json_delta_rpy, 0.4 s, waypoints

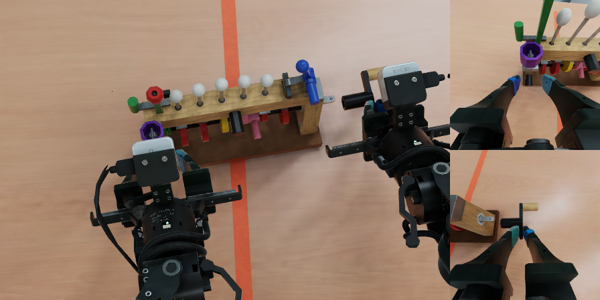R 347 -183 65, 74 11 -66, 14 -99 0, 5. L 283 85 97, 82 10 -56, 12 -99 1, 36. Camera 40 25 918, 30 -2 -95, -6 -100 0

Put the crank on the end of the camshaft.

{"right": {"position": {"x": 1.7, "y": 2.0, "z": 4.7}, "rotation": {"roll": 0.8, "pitch": -1.1, "yaw": -0.4}, "grip": 0.00}, "left": {"position": {"x": 2.7, "y": 0.2, "z": -0.6}, "rotation": {"roll": -0.3, "pitch": 0.2, "yaw": -0.1}}}
